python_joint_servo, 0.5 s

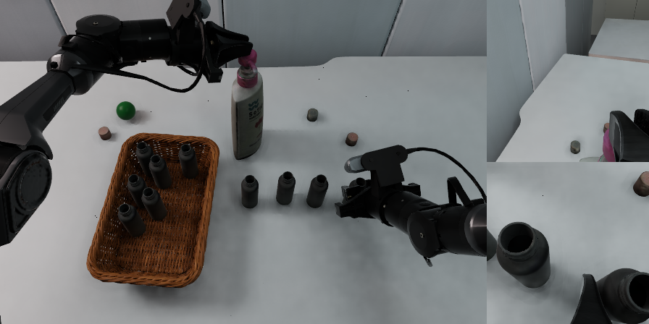R joints 15 101 -30 2 -21 -5, 356 -202 66, 68 19 -71, 27 -96 0, 41. L joints -13 127 -109 92 -58 -79, 503 8 275, 33 -90 -28, -94 -34 0, 9. Camera 3 2 696, 55 1 -84, 0 -100 -1
right.servo_j([0.261, 1.763, -0.517, 0.033, -0.359, -0.090])
right.gripper.move(0.041)
left.servo_j([-0.232, 2.222, -1.894, 1.609, -1.008, -1.372])
left.gripper.move(0.009)

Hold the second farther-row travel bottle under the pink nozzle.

right.servo_j([0.258, 1.776, -0.511, 0.008, -0.376, -0.071])
